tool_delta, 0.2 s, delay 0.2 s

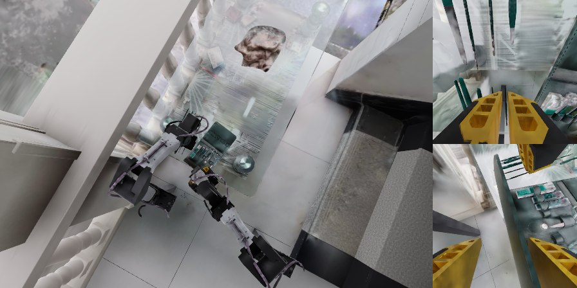R -86 1029 -9, -46 68 57, 77 -1 64, 66. L -141 1030 154, 2 100 6, 89 1 -46, 6. Camera 1043, 0 99 13, 100 0 0

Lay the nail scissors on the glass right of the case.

R470499502501494501499 L513520421500505502525
